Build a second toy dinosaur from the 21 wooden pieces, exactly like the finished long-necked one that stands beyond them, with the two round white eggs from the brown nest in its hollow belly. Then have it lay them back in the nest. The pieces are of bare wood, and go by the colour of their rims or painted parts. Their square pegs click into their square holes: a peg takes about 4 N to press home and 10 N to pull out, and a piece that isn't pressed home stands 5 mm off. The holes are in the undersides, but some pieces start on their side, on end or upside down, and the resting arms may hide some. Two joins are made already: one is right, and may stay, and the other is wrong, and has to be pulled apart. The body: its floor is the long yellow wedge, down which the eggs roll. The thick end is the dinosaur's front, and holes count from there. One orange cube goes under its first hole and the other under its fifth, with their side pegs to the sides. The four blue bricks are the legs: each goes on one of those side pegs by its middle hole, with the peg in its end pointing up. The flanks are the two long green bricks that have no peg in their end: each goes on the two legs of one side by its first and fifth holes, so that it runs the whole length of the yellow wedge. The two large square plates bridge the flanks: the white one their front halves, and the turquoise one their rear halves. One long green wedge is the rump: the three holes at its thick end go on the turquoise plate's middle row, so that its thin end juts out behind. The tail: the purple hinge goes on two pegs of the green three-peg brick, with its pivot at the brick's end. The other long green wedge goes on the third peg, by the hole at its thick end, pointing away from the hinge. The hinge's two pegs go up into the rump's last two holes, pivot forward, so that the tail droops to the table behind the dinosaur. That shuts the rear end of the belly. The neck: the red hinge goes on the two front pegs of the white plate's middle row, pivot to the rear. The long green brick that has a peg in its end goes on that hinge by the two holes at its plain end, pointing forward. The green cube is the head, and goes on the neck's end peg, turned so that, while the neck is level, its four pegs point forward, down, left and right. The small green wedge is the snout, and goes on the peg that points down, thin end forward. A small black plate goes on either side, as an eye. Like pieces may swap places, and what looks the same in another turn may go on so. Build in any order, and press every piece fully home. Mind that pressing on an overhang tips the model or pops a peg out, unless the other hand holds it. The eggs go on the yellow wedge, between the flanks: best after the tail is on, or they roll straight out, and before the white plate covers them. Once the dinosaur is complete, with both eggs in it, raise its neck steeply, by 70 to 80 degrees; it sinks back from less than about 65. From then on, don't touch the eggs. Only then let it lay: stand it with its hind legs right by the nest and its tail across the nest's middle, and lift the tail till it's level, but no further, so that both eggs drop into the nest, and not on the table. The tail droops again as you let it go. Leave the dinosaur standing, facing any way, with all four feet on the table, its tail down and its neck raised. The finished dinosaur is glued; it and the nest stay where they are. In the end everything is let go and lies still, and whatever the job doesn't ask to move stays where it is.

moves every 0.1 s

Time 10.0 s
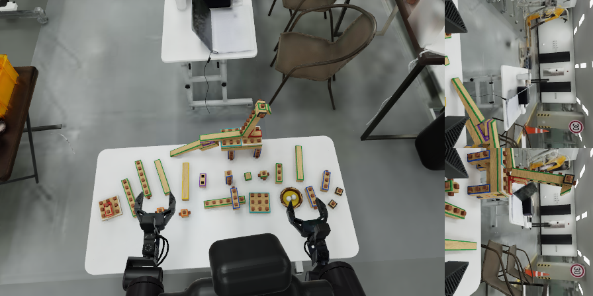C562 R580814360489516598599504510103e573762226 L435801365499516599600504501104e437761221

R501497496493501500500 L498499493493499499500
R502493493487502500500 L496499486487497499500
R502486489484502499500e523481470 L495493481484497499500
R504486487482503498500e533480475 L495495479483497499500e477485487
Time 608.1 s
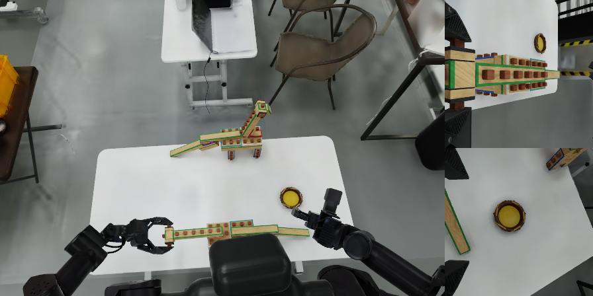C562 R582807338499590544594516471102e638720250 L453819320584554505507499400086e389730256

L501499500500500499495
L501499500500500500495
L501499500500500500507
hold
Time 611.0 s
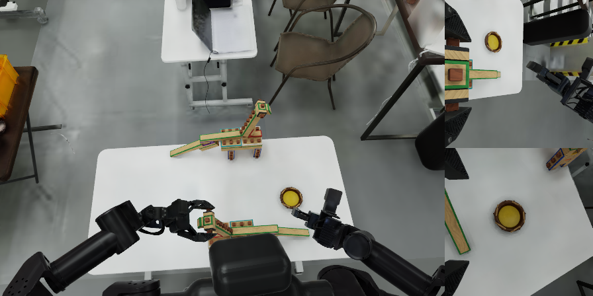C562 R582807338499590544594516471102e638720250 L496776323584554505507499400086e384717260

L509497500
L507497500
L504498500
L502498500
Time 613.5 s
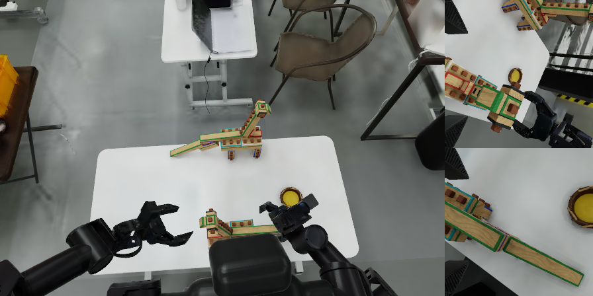C562 R541816329474596508546519413102e607758254 L471779326573559533552482417102e380688252

R464505496491513511500e485510512 L473523498490483502500
R467504497491512509500 L472523499491483503500
R465504497491513510500 L472522499492482503500
R463505496490513510500 L473522498491482502500
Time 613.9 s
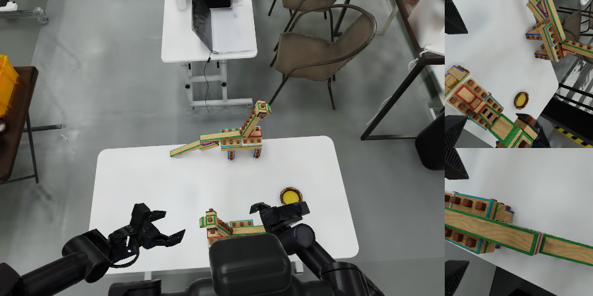C562 R529819327463593501527511404102e599762256 L460787327562565544572474436102e380685252

R463507495490513510500e481508508 L474522498491482502500
R462507495490513510500e485506509 L473522499491482503500
R469514498494509507500 L476520498492484502500
R470521499496506505500 L480517498493487502500
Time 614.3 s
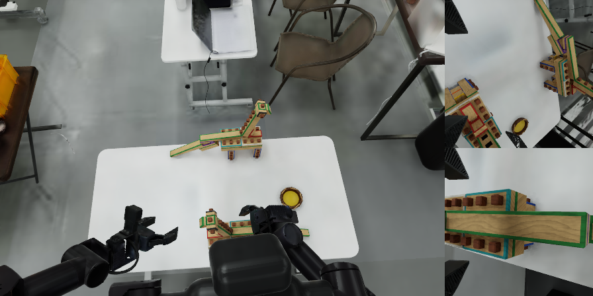C562 R516824326452588497510502401102e592765258 L451793327549571550586470459102e380684251

R475522497496505504500 L483516498494489502500
R484512497498502502500e499500507 L480517499493487501500
R494503498e509497510 L476520499492483501500
R501499502 L484514498495490502500
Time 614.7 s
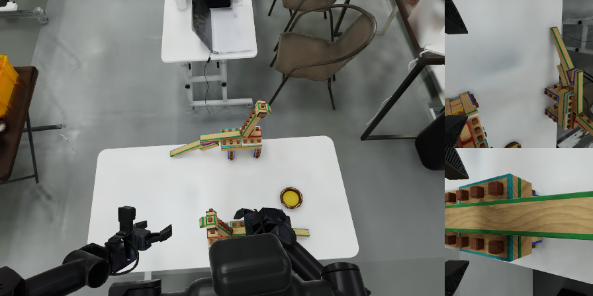C562 R511829324450587496507499400102e590766259 L443799328539576553592468478102e380686251

R500498502 L487512497495492501500
R499499501 L483514499495489501500
R498499501 L483514499495489502500
R498499501e508497508 L491510497496494501500
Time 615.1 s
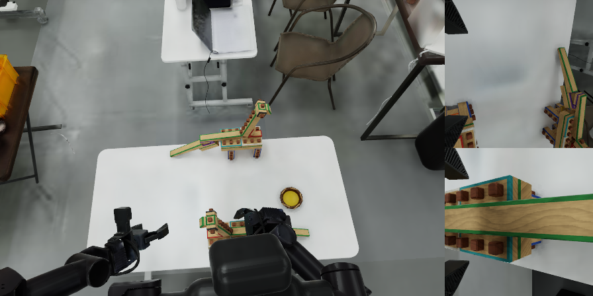C562 R511828324450587496507500400102e590765259 L438803328531579553595468493102e380687251

R499499501e509497509 L493508498497496501500
R501498502 L491508499497495501500
R499498501 L491507499497495501500
R499499501 L491506500498495501500
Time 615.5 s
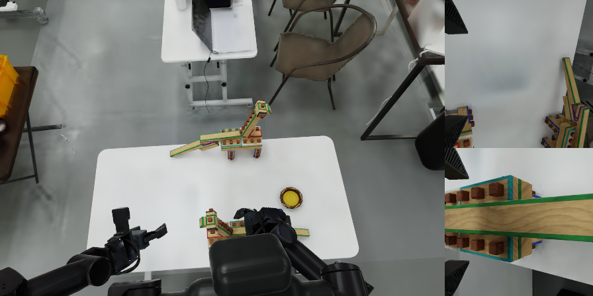C562 R511828324450587496507500400102e592765262 L435805328526581552595469501102e380689251

L492506500498495501500
L492507499498496501500
Re506497507 L492507499498496501500
Re507497507 L494506499498497501500
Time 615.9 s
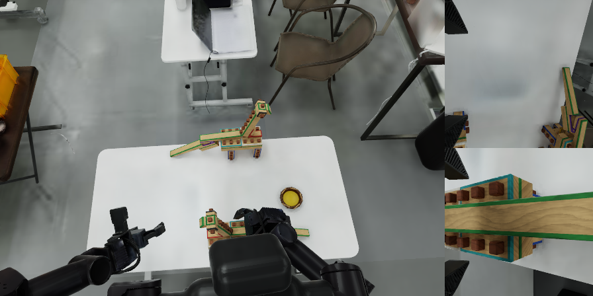C562 R511828324450586496507500400102e593764262 L433807328523583552595469508102e380690251

R500499501 L497504498
L498502498
L498502499
L498502499
L498502499
L498502499
L498502499
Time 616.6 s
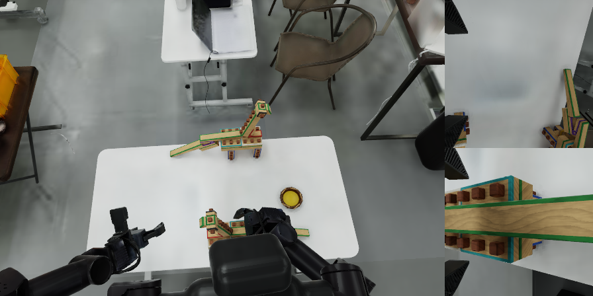C562 R510828325450587496507500400102e594764263 L433807328522583551595469508102e380690251

L498501499
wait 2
R495510500
R491518500
R490520498
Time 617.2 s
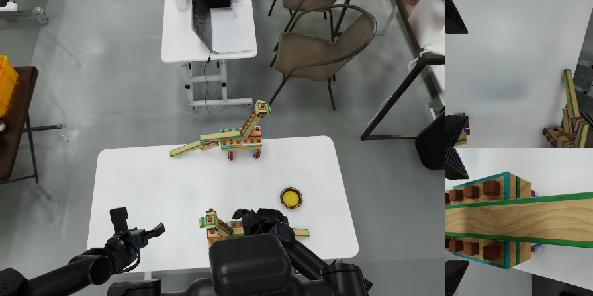C562 R508833325450587497507500400102e592765263 L432807328522583551595470508102e380690251

R491516499
R493512499
R494510499
R495508499
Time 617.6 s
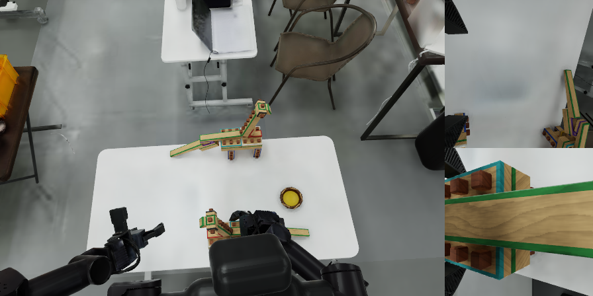C562 R506837325450587497507500400102e590765264 L432807328522583551595470508102e380690251

R495507499
R495507500
R495507500
R495506499
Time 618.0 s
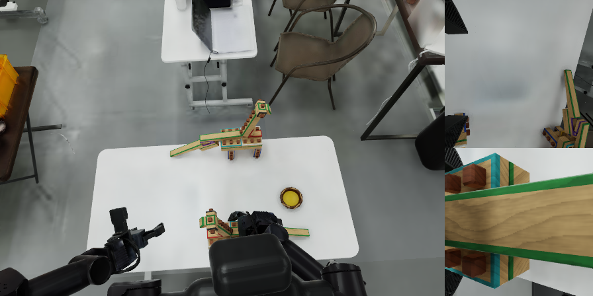C562 R505840325450587497507500400102e588766264 L432807328522583551595470508102e380690251

R496505499
R498502499500500501460
R499501500500501501460
R500501500500501500460
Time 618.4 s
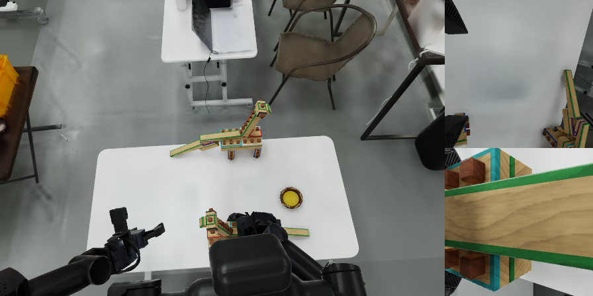C562 R503841324450586497507500400095e587766264 L432807328522583551595470508102e380690251

R501501500500500500460
R501501500500500500460
R501501500500500500460
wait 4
R500495502
